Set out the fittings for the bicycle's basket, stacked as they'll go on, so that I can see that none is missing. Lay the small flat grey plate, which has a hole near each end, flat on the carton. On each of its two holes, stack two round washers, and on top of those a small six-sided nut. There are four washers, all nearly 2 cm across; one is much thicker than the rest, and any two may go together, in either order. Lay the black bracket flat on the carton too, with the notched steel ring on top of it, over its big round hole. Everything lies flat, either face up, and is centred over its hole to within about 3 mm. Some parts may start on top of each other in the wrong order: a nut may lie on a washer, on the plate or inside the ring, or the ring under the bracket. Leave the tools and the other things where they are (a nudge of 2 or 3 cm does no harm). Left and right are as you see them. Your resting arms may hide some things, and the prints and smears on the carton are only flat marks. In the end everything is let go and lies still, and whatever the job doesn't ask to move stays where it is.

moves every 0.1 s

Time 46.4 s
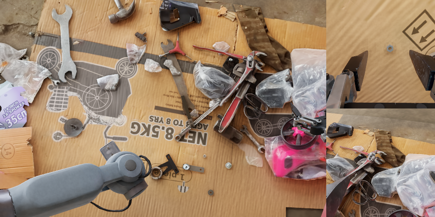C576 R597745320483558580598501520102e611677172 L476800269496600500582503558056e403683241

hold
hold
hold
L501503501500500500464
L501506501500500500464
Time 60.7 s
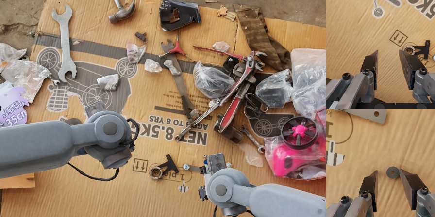C576 R537804259497600501598502518031e615685232 L471760283496600500590504544028e391656262

R501491500
R501496502e503496504
R502499502e502497505
R502499501
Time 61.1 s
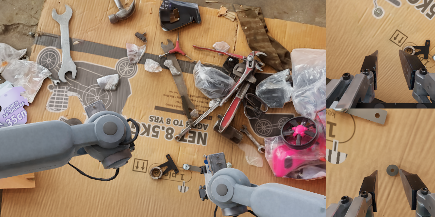C576 R537803259497600501598502518031e616684233 L471760283496600500590504544028e391656262

hold
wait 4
R502502500
R505504500
R506506500
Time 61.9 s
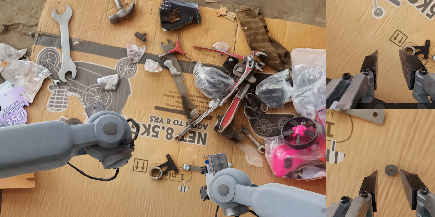C576 R538803259497600501598503518031e616684233 L471760283496600500590504544028e391656262

R505506499
R502505499e499498510
R500504499e499497511
R500503501
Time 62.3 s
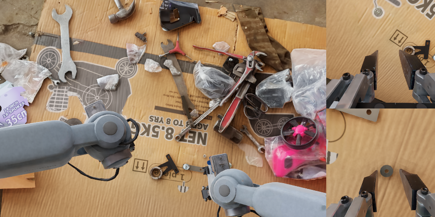C576 R540805259498600501598502518031e617683235 L471760283496600500590504544028e391656262

R499502500
R498501499
R498501499
R498501499
R498501499
R498501499
R498501499
R498501499
R498501499500499500479
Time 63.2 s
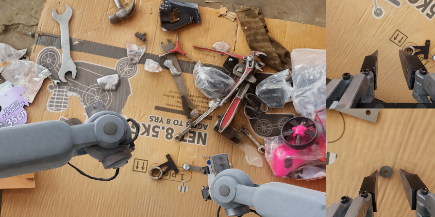C576 R540805259498600501598502518028e616683236 L471760283496600500590504544028e391656262

R498501499500499500479
R498501499500500500485
R498500500500500500493
R498500500500500500493
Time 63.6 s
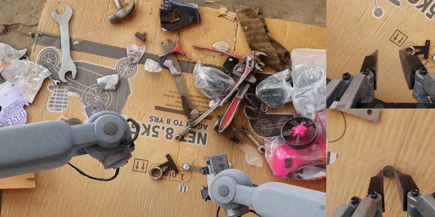C576 R539805259498600501598502518017e616683236 L471760283496600500590504544028e391656262

R499500500500500500493
hold
hold
R500494501
R499488502
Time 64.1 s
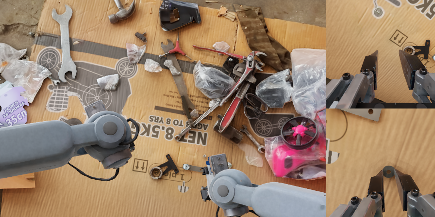C576 R539804259498600501598502518017e616683236 L471760283496600500590504544028e391656262

R492480515
R486476529
R480485539
R478496539e482502527
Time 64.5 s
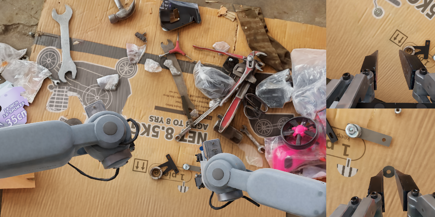C576 R533798269498600500598502518017e614683241 L471760283496600500590504544028e391656262

R489506525e486500523
R496509516
R501507503
R500502501
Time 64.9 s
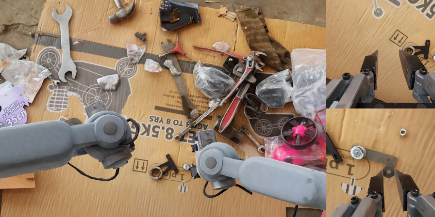C576 R532800274498600501598502518017e610683247 L471760283496600500590504544028e391656262

hold
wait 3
R500502502500500500508
R500504504
R499505506
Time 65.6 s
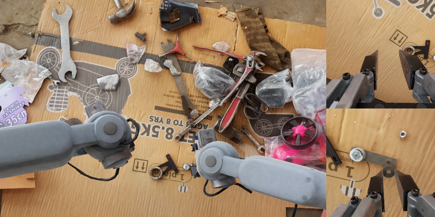C576 R532801275498600501598502518017e609683247 L471760283496600500590504544028e391656262

R499506506e496496512
R500506506e497495514
R501504504
R500503501
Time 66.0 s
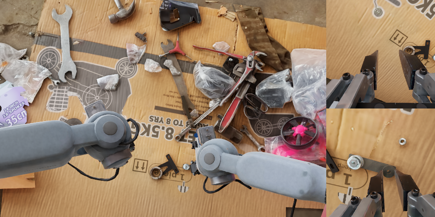C576 R532803277498600501598502518017e608682251 L471760283496600500590504544028e391656262

R499503499
R500502500
Re499496507
Re499496507
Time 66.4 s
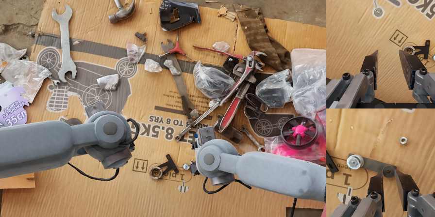C576 R532804276498600501598502518017e608682252 L471760283496600500590504544028e391656262

hold
hold
hold
hold
R500501500500500500514
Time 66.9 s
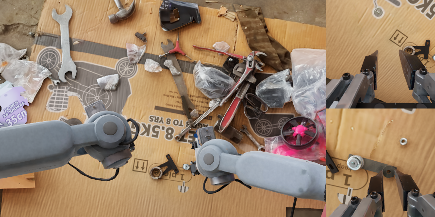C576 R532804277498600501598502518018e608682252 L471760283496600500590504544028e391656262

R500500500500500500513
R500500500500500500510
hold
hold
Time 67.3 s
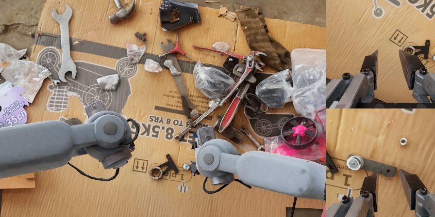C576 R532804277498600501598502518029e608682252 L471760283496600500590504544028e391656262

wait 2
R500497500
R500495500
R503489501
R506484502
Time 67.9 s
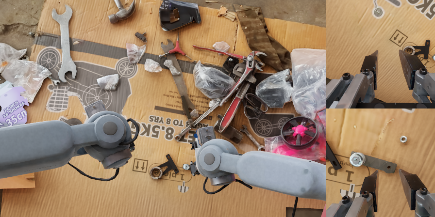C576 R532801276498600501598502518029e610680252 L471760283496600500590504544028e391656262

R524478507
R540476511e535470500
R549493513e531472499
R544510511
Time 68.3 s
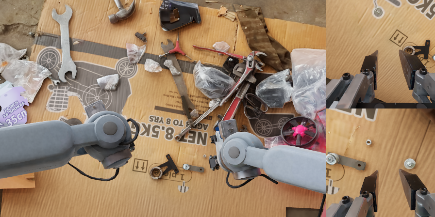C576 R546796280497600501598503518029e620672252 L471760283496600500590504544028e391656262

R531518504
R518518503
R504510501
R502505498
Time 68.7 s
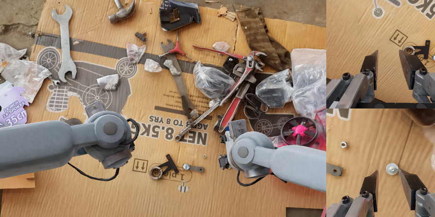C576 R552801281498600501598502518029e621671251 L471760283496600500590504544028e391656262

R501501499
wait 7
R502504499
R503507499
R504508499
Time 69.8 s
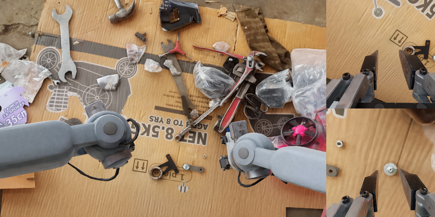C576 R553803280498600501598502518029e621671251 L471760283496600500590504544028e391656262

R503507499
R502505499e498496508
R501504499e498495510
R501503502
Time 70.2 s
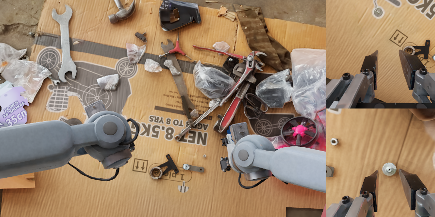C576 R554805279498600501598502518029e620671253 L471760283496600500590504544028e391656262

R500503502
R499503501
hold
hold
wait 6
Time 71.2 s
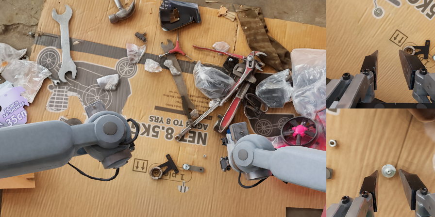C576 R554805280498600501598502518030e620671253 L471760283496600500590504544028e391656262

R500501501500500500480
R500501501500500500480
R499501500500500501486
R501499500500500500493
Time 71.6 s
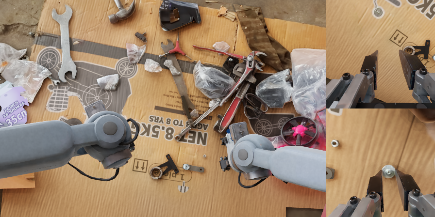C576 R553805280498600501598502519018e620671253 L471760283496600500590504544028e391656262

R503499501500501500492
R501499500500501500492
hold
hold
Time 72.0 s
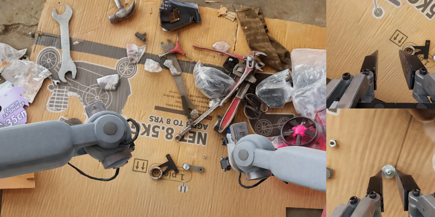C576 R554805280498600501598502518018e620671253 L471760283496600500590504544028e391656262

R498492500
R497484499
R479476496
R462472491
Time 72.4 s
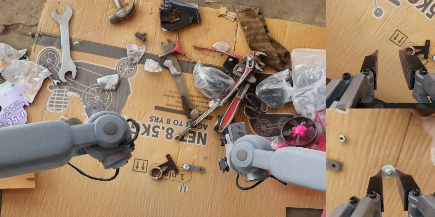C576 R550799278499600501598500517018e620671253 L471760283496600500590504544028e391656262

R448483486
R448496484
R467507487
R484511493
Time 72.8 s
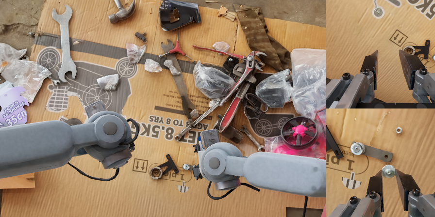C576 R533798274497600501598502518018e612676256 L471760283496600500590504544028e391656262

R498509499
R499503499
hold
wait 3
R499503502500500500508
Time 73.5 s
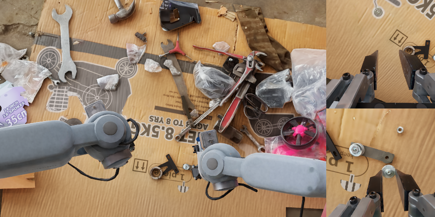C576 R532799273498600501598502518018e611677256 L471760283496600500590504544028e391656262

R499505504
R499506505
R499506506
R499506506
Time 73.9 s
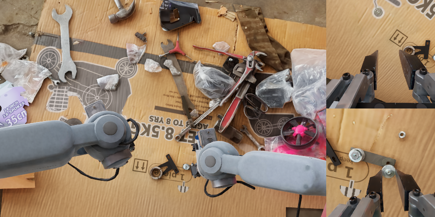C576 R532801275498600501598502518019e609678256 L471760283496600500590504544028e391656262

R499505506
R499504505
R499503503
R500502502
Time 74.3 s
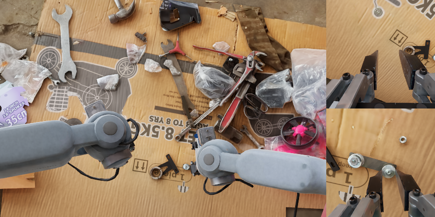C576 R532803276498600501598502518019e608679257 L471760283496600500590504544028e391656262

R500502501
R499502500
hold
hold
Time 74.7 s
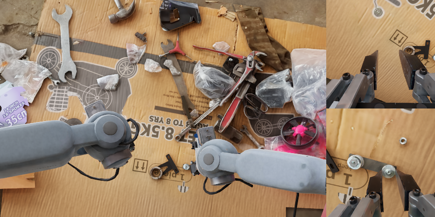C576 R532803276498600501598502518019e608679257 L471760283496600500590504544028e391656262

hold
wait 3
R500500500500499500514
R500500500500499500513
R500500501500500500509
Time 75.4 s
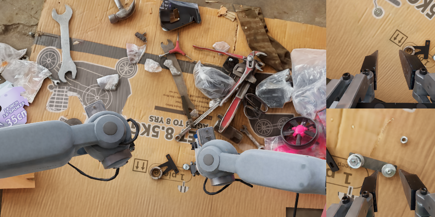C576 R532804276498600501598502518030e608679257 L471760283496600500590504544028e391656262

hold
hold
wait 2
R500497501
R500495500
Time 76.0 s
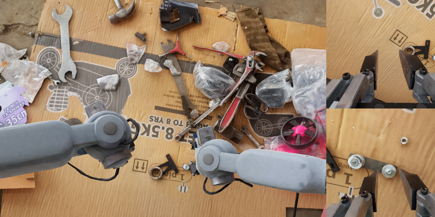C576 R531803276498600501598502518031e608679257 L471760283496600500590504544028e391656262

R501491501
R503488502
R505483513501495500500
R507480523501490500500
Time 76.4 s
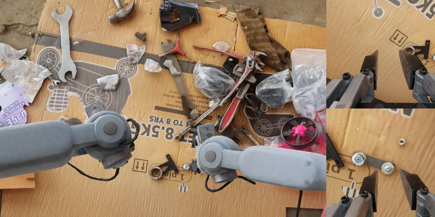C576 R532798279497600501597502524031e610676259 L471760283496600500590504544028e391656262

R509494530501489500500
R509509528501490500500
R509514516501493499500e490490519
R506512507500496499500e490490518
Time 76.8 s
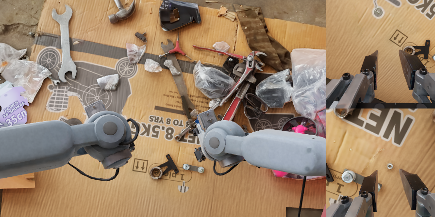C576 R534800287496600501594503535031e609672265 L471760283496600500590504544028e391656262

R504507502500497499500
R504503501
hold
hold
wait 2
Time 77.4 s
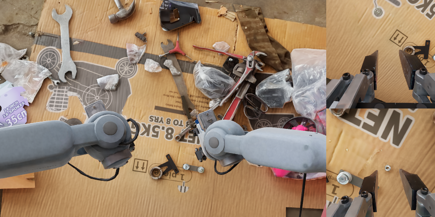C576 R535801287497600501593502537031e607671267 L471760283496600500590504544028e391656262

R500503500500499500489
R500506500500499500489
R500508500500498499492
R500506498e491495511
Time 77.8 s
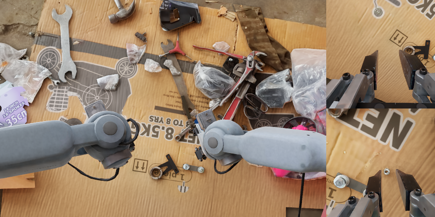C576 R535803288497600502592502538020e606671268 L471760283496600500590504544028e391656262

R499505497e492493513
R501505501
R501505501
R501503499
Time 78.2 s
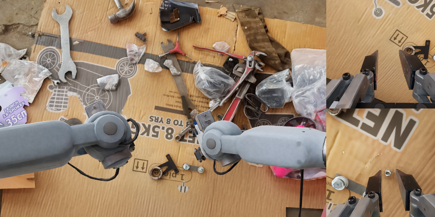C576 R535805288498600502592501539020e604670271 L471760283496600500590504544028e391656262

R500502499e497496505
R500501498e497496505
hold
hold
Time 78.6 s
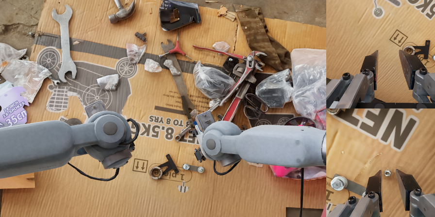C576 R535805288498600502592501539020e603669272 L471760283496600500590504544028e391656262

hold
hold
R499500499500500500479
R500500499500500500479
R500501500500500500488
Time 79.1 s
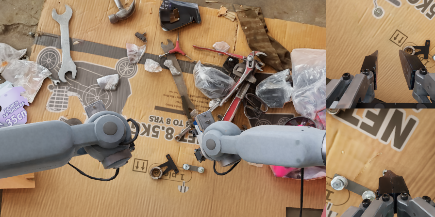C576 R535805288498600502592501539000e603669272 L471760283496600500590504544028e391656262

R499501499
hold
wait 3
R500495499
R500490498
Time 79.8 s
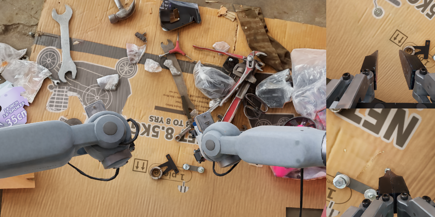C576 R534804287498600501592502539000e604669272 L471760283496600500590504544028e391656262

R499482490
R498477482
R495484473
R494493470e505500496
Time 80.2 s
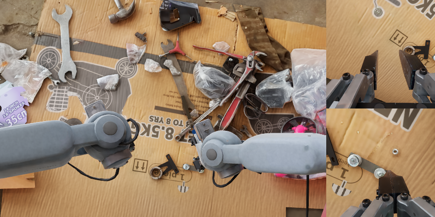C576 R533798279498600502592501539000e607667270 L471760283496600500590504544028e391656262

R498502477e500502498
R500506486
R500504496
hold
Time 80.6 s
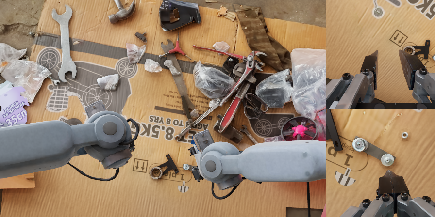C576 R533799274498600501592501539000e607668270 L471760283496600500590504544028e391656262

hold
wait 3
R500495502500500500520
R500490504500500500520
R501486518500500500516
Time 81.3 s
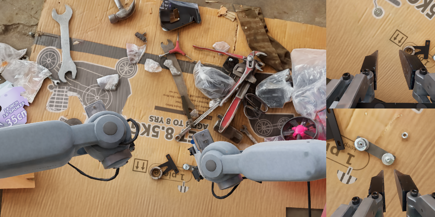C576 R533797274498600501592502540017e607667270 L471760283496600500590504544028e391656262

R503486532500501500505
R503500536
R504514532
R503517517
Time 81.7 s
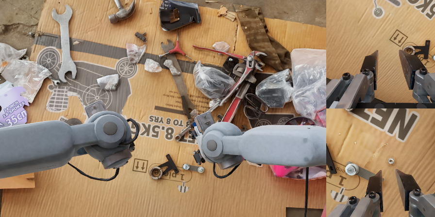C576 R534798286497600501592502539019e606665273 L471760283496600500590504544028e391656262

R502514508
R501507501
R501502500e497497504
Re498496504
